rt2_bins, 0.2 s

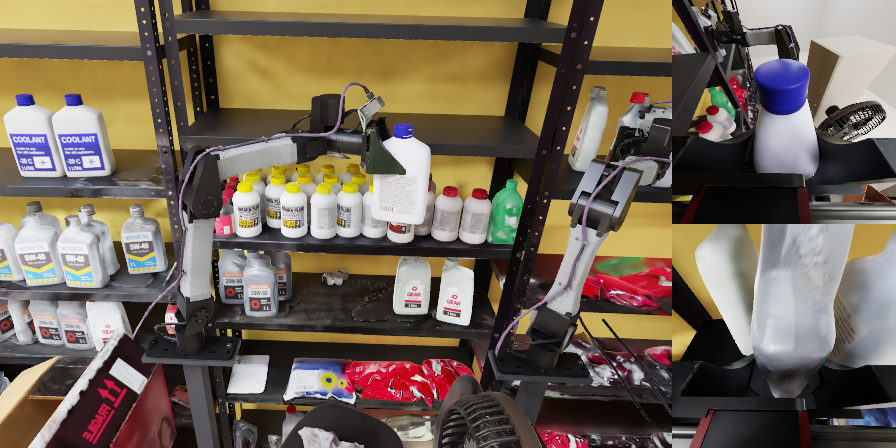R 453 -707 577, 99 -17 1, -17 -99 -1, 58. L 179 -70 622, -26 -97 0, -97 26 0, 57. Camera -806 45 986, 88 3 -47, 4 -100 2

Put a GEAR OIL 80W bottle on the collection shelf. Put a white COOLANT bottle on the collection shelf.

0 127 131 148 118 117 130 0 128 128 128 128 128 128 204
